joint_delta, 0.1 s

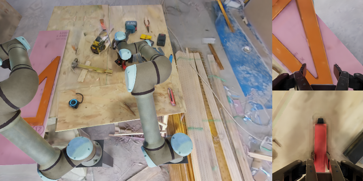R joints 105 -43 70 -117 -90 -198, 697 59 2, 0 0 -100, 55 -83 0, 29. L joints 124 -60 73 -103 -91 76, 504 756 169, 0 0 -100, 67 74 0, 67. Camera -139 -20 1036, 49 -2 -87, -4 -100 0

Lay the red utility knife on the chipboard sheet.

R500498499503500500471 L500500500500500500499
